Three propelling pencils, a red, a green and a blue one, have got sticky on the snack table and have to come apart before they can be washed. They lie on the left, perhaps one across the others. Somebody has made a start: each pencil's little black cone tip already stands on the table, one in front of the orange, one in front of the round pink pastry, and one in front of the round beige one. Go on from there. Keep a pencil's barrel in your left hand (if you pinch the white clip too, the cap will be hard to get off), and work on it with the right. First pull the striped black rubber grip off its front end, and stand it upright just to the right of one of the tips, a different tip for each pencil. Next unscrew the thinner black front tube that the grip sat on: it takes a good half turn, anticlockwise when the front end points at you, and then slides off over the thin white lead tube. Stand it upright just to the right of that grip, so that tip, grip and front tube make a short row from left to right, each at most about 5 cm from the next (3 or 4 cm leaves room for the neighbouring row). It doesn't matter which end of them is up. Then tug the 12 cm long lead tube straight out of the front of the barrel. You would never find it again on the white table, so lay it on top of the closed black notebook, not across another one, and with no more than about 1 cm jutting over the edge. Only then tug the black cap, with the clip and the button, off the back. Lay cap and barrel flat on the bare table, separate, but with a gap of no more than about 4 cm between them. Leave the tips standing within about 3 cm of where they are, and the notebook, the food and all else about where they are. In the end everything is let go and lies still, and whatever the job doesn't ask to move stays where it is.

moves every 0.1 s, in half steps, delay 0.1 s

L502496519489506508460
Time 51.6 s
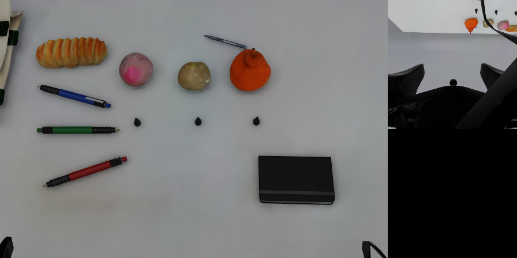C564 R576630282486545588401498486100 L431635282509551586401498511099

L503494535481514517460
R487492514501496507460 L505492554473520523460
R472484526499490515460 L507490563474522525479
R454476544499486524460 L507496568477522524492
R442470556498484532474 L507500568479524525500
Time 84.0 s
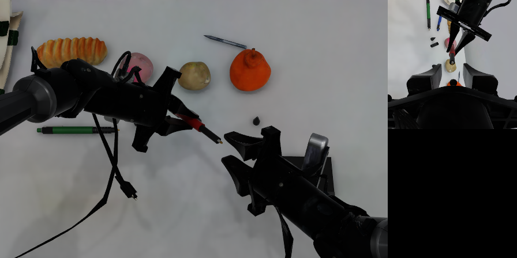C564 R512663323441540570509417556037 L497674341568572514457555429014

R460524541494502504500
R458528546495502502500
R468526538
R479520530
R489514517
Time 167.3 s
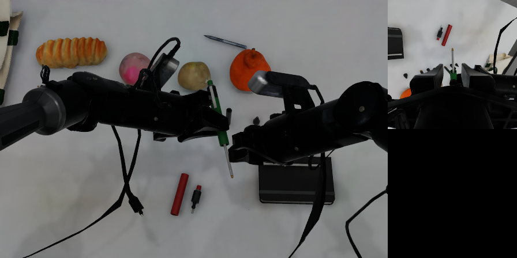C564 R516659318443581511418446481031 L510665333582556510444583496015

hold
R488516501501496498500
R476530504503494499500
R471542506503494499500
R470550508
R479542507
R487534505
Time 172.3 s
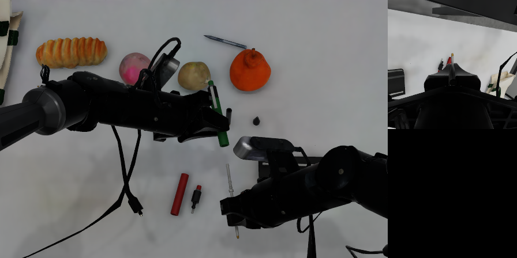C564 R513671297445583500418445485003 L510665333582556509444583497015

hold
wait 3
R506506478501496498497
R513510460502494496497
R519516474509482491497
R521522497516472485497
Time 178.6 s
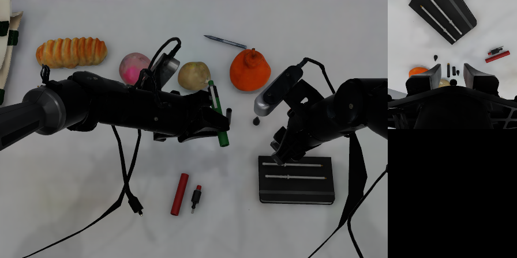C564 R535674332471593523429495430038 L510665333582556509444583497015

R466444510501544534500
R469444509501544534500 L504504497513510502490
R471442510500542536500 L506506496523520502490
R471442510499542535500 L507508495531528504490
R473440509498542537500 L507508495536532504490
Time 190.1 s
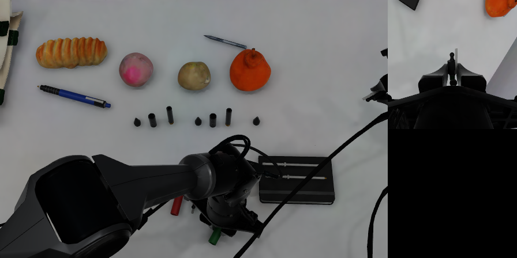C564 R582678356479589540455454577014 L509707301496599489412502548015

L491514496500504504510
L491514496500504504500
L491512496
L495508497
R476504495497496501490 L496480498
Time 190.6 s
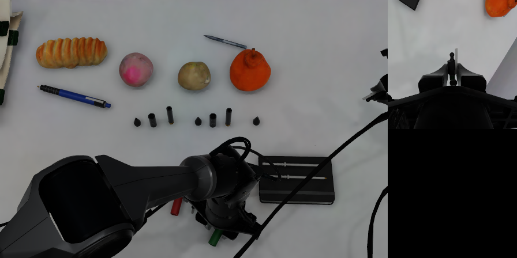C564 R582678356479589540455454577014 L508709301495599489413501549026

R452510490493492501490 L497452501
R429516481490488502490 L497436505
R413522473488484503490 L498426508500504500500
R411526468485482504490 L498426513
R434522475488486503490 L498442513
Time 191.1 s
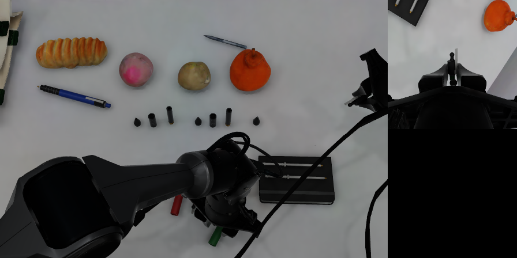C564 R572679353476590535451457576014 L508702301494599489413500550026

R436522471487488500490 L493444528502508496518
R430522466487486500490 L487444540502514496518
R422524460485486499490 L484436552501518494509
R435522464487486500490 L487444545501514494500
R437522461487486498490 L483456549501518494500
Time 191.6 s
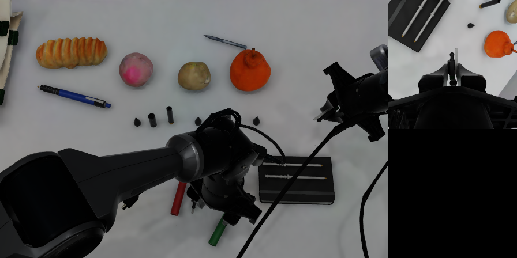C564 R558683348473593526444463574014 L507693306495599490418502557044

R435522455486486497490 L477466558501522494500
R430526448484486497490 L472468567501526494500
R441522456486488497490 L478470554503520495500
R444522451487486496490 L475474552503520495500
R442522445487486496490 L468476556503522495500
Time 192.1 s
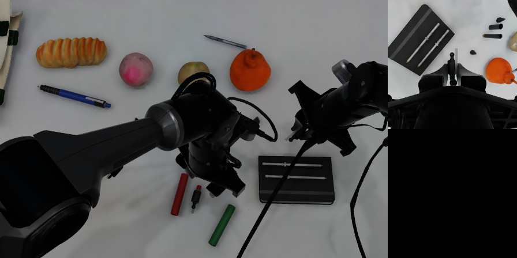C564 R546686340472595516437470571014 L502689317498600492428504569044

R437524438486484493490 L465476563503526495500
R447522448487488496490 L470478552503520495500
R452522443487486494490 L468480553503520495500
R453524437487486494490 L462484555502522496500
R447524430486484491490 L458484560503526495500
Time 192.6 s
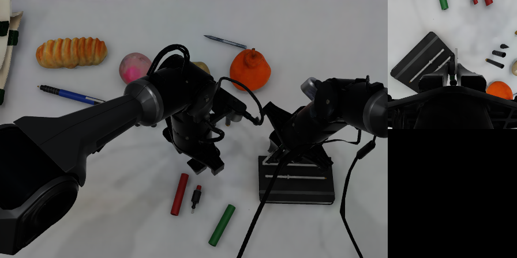C564 R535689331474596507429477567014 L497686328500600494439505579044

R457520441488488492490 L464488547502520496500
R461520439486486491490 L460492545501520498500
R461522430487486489490 L456492550504522497500
R459524420486484489490 L451492554504528497500
R467520435489488490490 L460492545502522496500
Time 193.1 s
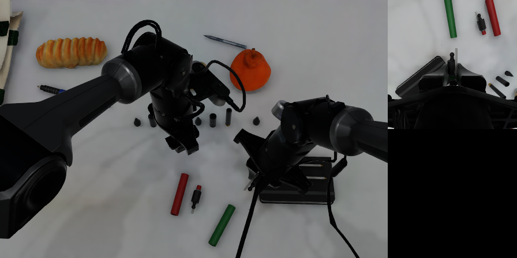C564 R526693319479598498422485561014 L489685338502600497454504589044

R472526433490486488490 L457496548504520497500
R475532428491486487490 L450498547504522497500
R473538418489484486490 L444500551504526497500
R480532437490488488490 L458498542504520497500
R489538459495492493490 L451502545505520498500
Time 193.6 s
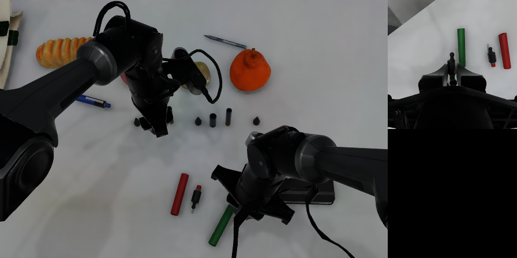C564 R519698305488599490415495553014 L479686348502600499470502595044

R495548473496496494490 L445504549505522498500
R497556479498496495490 L438508554506528496500
R495540487 L430510557508530497500
R495522491 L427512558510528498500
R496508494 L429514555510528498500
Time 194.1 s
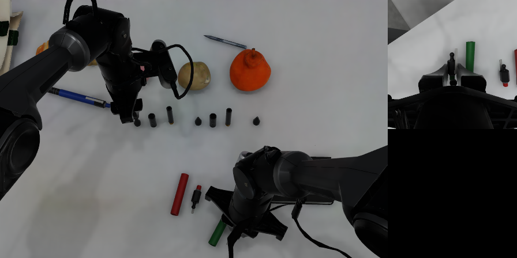C564 R519706300492599488413499550014 L466689356503600501488500599044

R496506494 L452508539508518497500
R496508494 L451508536508520497500
R497512492 L444510537508522497500
R498514495 L432514545509526500500
R498510495 L448508535507518499500
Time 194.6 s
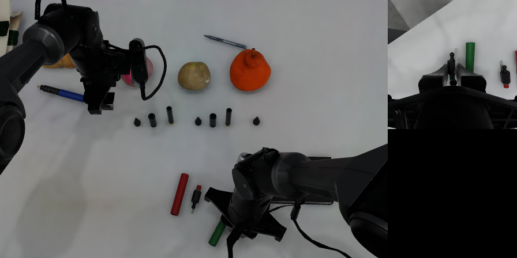C564 R518707300492599488413500550014 L454692363503600505505495600044

R498510495 L444508533507518499500
R500510496 L438510532509520500500
R500512496 L427514536509526500500
R500510496 L423516534509524500500
R500508496 L423514531509522500500
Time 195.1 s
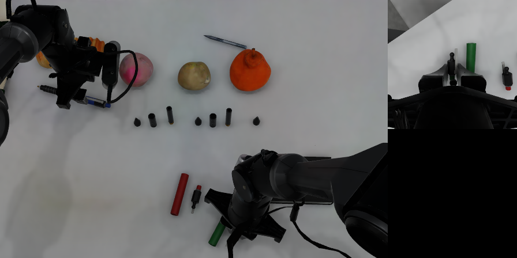C564 R518708300492599488413500550014 L441696369503600508522492597044

R497504496499500502514 L451506523507514499500
R497504496499500502513 L477498515505506498500
R500504496500500500510 L499492511
R502504496 L505492509
L505492509
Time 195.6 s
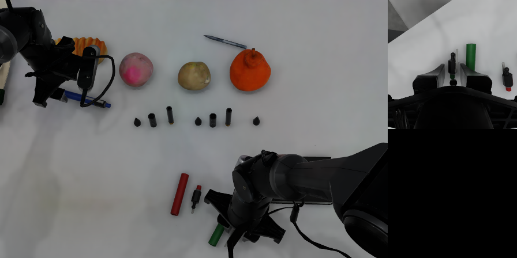C564 R518709300492599488413499550025 L432699371502599510530490595044

L505492509
R498476499 L504494506
R497450501 L501496503
R491434518514498509514
R483430534527498518514
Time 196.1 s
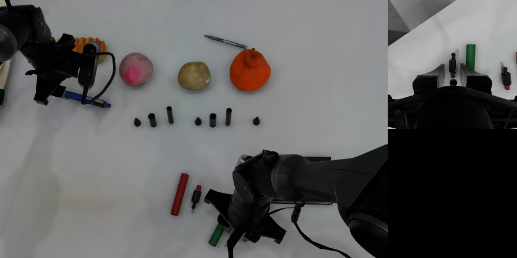C564 R518706300491599488414498550029 L433698373504599511529488595044

R480442546536496522507
R477454551541498525500
R476458553543496525500
R476456553545496526500
R477452551545496526500
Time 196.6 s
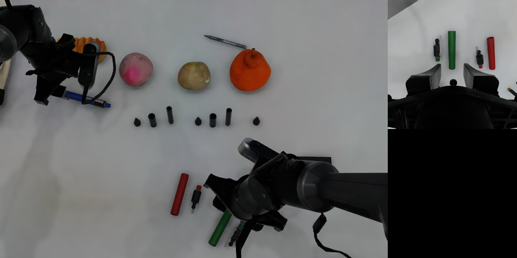C564 R515696307478597511415475546038 L433698373504599511529488595044

R478448549547494527500
R480442546548494525500
R483436545548494525500
R484430543547496527500
R485424540547496527500
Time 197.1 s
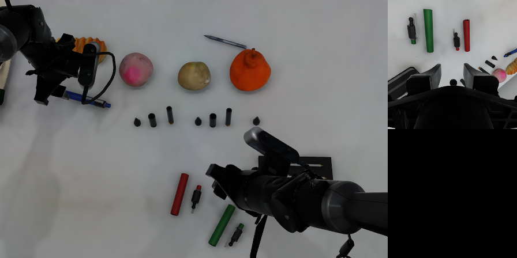C564 R512688316462585537420450533038 L433698373504599511529488595044

R486418533548496525500
R490414531548496525500
R493416523546496524500
R496422518541496522500
R496432513533496518500
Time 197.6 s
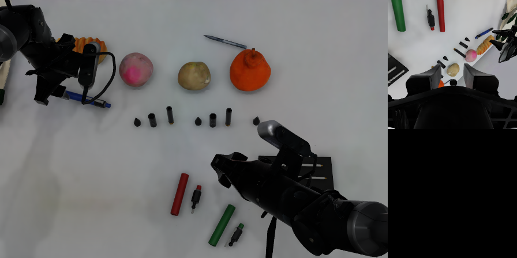C564 R511675321450564558429431514038 L433698373504599511529488595044

R496446509525496512500
R497454507522496510500
R496458505518496509500
R496460503518496509500
R496462503516496508500
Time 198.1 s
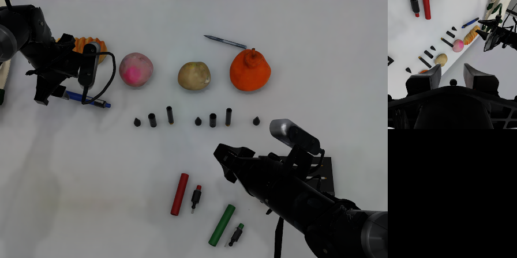C564 R512668323445552566434425504038 L433698373504599511529488595044

R496464503516496508500
R496464503516496508500
R496464503516498508500
R495470502513498506500
R495474502510498503500
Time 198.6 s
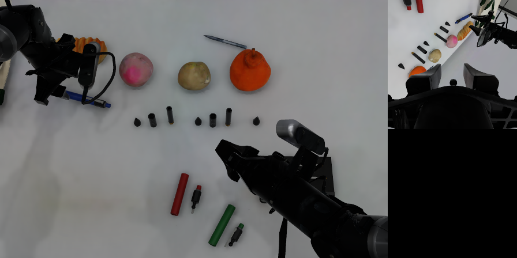C564 R512664323443545569437422499038 L433698373504599511529488595044

R496480503507498503500
R496482503505498503500
R496484503
R495484502
R495486502
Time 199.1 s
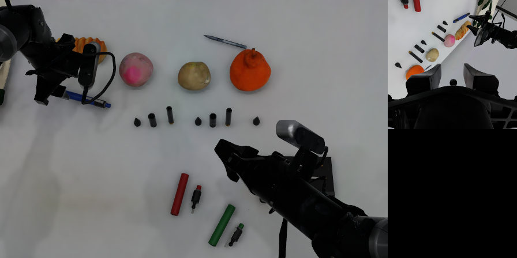C564 R512663323442544569437422497038 L433698373504599511529488595044

R496490503
R496492503
R497494501
R499496502
R499496502
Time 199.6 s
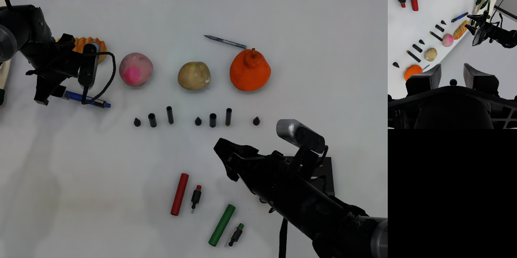C564 R512662323442542569438422496038 L433698373504599511529488595044

hold
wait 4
L501522503
L503544504
L503560504
L502570501
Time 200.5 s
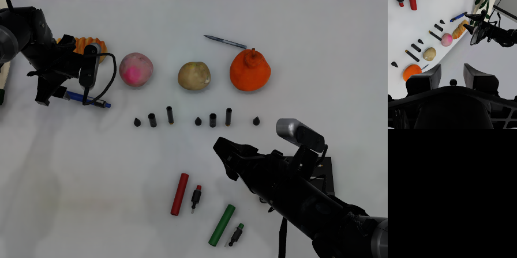C564 R512661323441542569438422495038 L433700373504599512529487595044

L502560496
L501546494
L501530494
L501522494
L502518492
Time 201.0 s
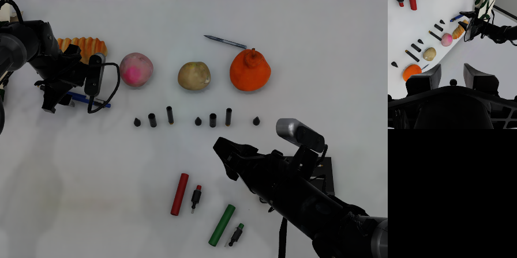C564 R512661323441542569438422495038 L433708374504599512529487595044

L501516494
L500514491497500501460
L500514491496500500460
L501512494497500501471
L500510496498500499487
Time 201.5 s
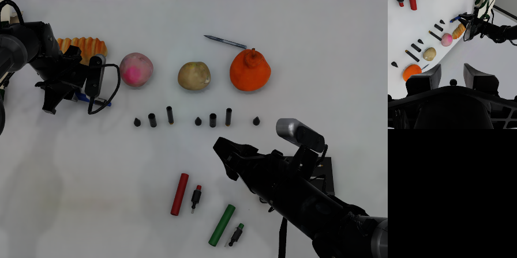C564 R512661323441542569438422495038 L433708373504599512529487595014

L500510496498500499487
L500508496498500499487
L500482496
L502454496
L518434491496488494490
L532414489497474488490
L547418490498462481490
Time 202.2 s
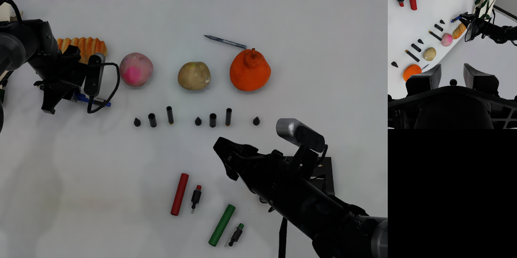C564 R512661323441542569438422495038 L434706372505599510526489596014

L560434487499458479490
L566454483495456478490
L565462480493456477490
L563462484495454478490
L562460488495454478490
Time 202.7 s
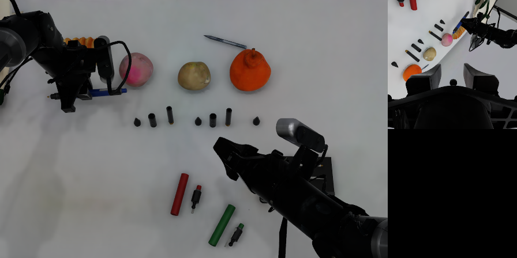C564 R512661323441542569438422495038 L444699368515599508495492600014

L561458489495454478490
L560458491495454478490
L558458490495454478490
L558458490494454479490
L558458490493456479490
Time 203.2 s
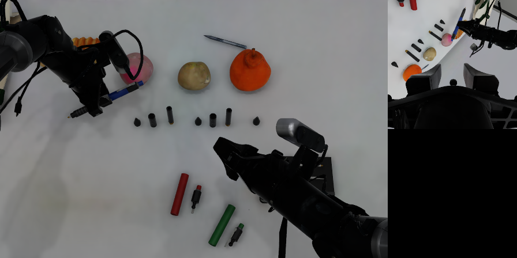C564 R512661323441542569438422495038 L454697363525597507464503593014

L558456490493456479490
L556456489491456478490
L556456489490456480490
L554456490488456479490
L554456490488456479490
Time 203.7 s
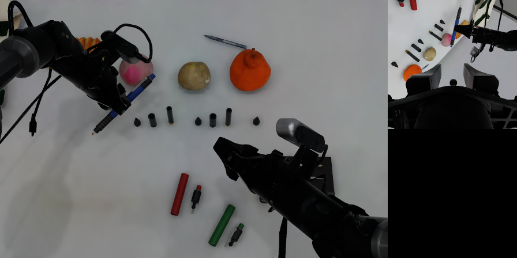C564 R512661323441542569438422495038 L464694359535593506438518576014

L552456490488456479490
L551454487487456480490
L551454487485456480490
L550454489485456480490
L548454488485456480490
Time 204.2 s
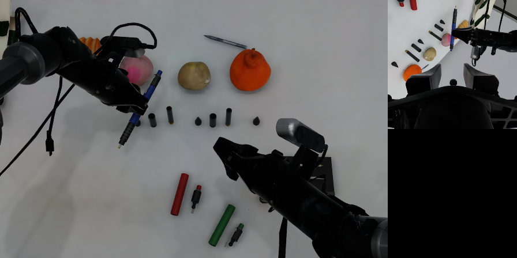C564 R512661323441542569438422495038 L473690355544590506421535551014

L546456487485458481490
L546456487483458481490
L545456489483458481490
L544454488481458480490
L542454487481460480490
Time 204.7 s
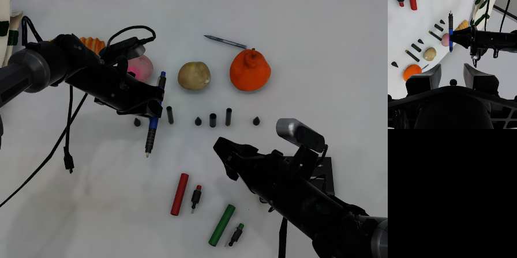C564 R512661323441542569438422495038 L480687351551586507415550519014

L542454487480460481490
L540456486480460481490
L540456486480460481490
L537456487480460481490
L537456487480460481490
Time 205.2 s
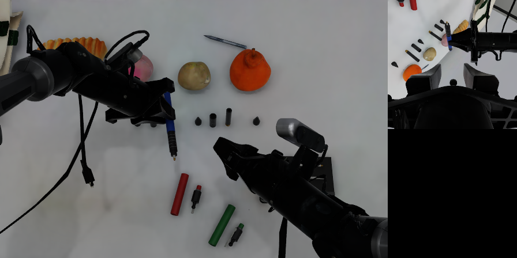C564 R512661323441542569438422495038 L487683347558581507420558484014

L537456487478460481490
L536456486478462481490
L533456487478462481490
L526462493486474487490
L523462493488476488490
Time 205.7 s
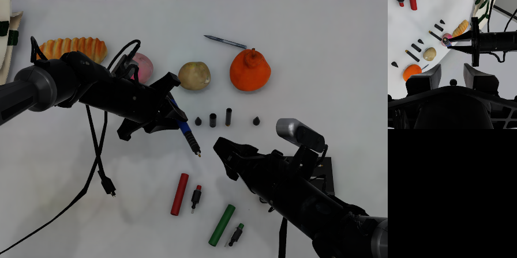C564 R512661323441542569438422495038 L492680343563577510435560453014

L521464493488478488490
L521462493488478488490
L518466495494486490490
L518466495494486490490
L519466494492484489490
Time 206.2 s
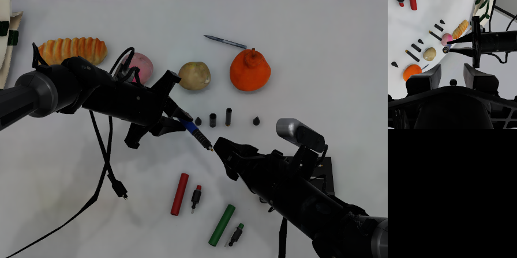C564 R512661323441542569438422495038 L495679342566575512446557438014

L521464493488480488490
L520466496492482489490
L516468499497490492490
L511470501503496495490
L508472502
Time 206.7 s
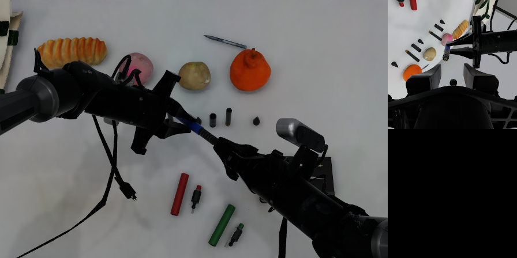C564 R512661323441542569438422495038 L496677340567573513456553428014

L508472502506500496490
L510472503506500496490
L508478502
L505486503
L502494501
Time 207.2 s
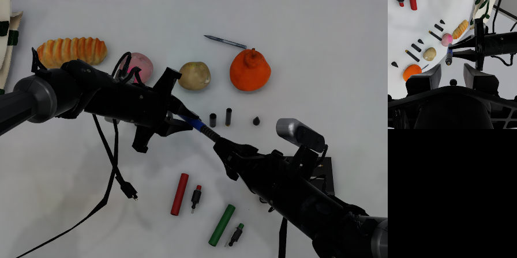C564 R512661323441542569438422495039 L497675341568572514457555429014

hold
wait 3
R491514518
R481526535502500501500
R470534548
R462534551
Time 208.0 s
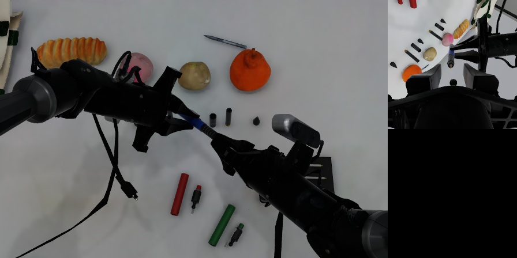C564 R510664326442542570438422495039 L498674341568571515457556429014

R468526538
R476520526
R488512512
R493506505
R496504503501500503461
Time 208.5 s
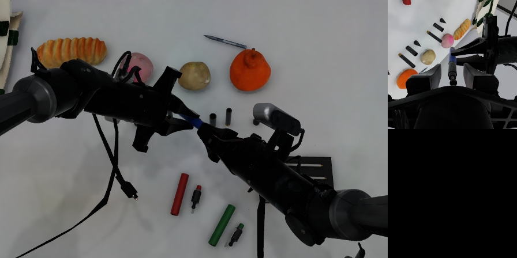C564 R505668333442542570438422494039 L498674341568571515457556429014

R497504501499500502461
R497504501499500502476
R497504501499498502487
R497504501499498502488
R498502499500500500488
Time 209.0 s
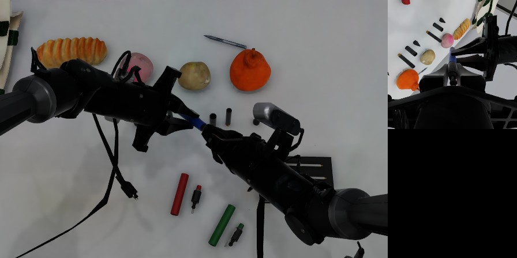C564 R505668333441541570438421494013 L497674341568571515457556429014

R505498489498502499490
R511496477495506496490
R519492469495508493490
R525490463493510492490
R528488460493508492490 L495502506
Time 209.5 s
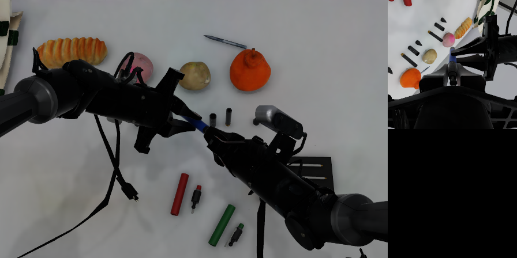C564 R506667331444543571437422498013 L499674339569571513456556430014

R528486460493508492490 L491504509
R530486461495504493490 L490504511
R529488463496502494490 L489504513
R527490467 L489504513
R522494473 L492504512
